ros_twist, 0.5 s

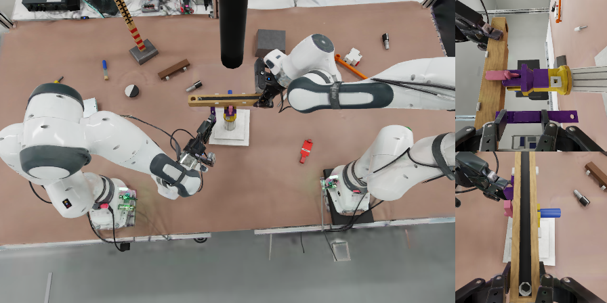R 294 -127 278, 2 41 -91, 100 -3 1, 34. L 250 52 213, 85 -53 3, 3 0 -100, 47. Camera -177 11 1164, 29 -1 -96, -6 -100 0

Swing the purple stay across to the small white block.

right_twist: {linear: {x: 0.000, y: 0.000, z: 0.000}, angular: {x: 0.00, y: 0.00, z: 0.00}}
right_gripper: {position: 0.000}
left_twist: {linear: {x: 0.004, y: -0.002, z: -0.003}, angular: {x: 0.00, y: 0.01, z: -0.01}}
left_gripper: {position: 0.000}
